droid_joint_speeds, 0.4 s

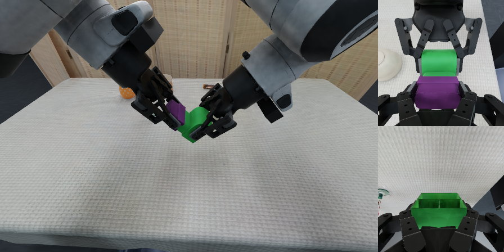R joints 30 0 -13 -153 76 137 -4, 374 -23 126, -1 70 -72, -100 -2 0, 60. L joints -23 -9 1 -154 -61 144 74, 375 25 160, 1 -57 -82, -100 -1 -1, 59. Camera 105 -17 362, 74 3 -67, 2 -100 -2

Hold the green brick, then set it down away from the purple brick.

[-0.01, 0.02, 0.00, 0.00, 0.00, -0.01, -0.02, 0.77, 0.02, -0.02, 0.00, 0.00, 0.02, -0.02, 0.00, 0.77]
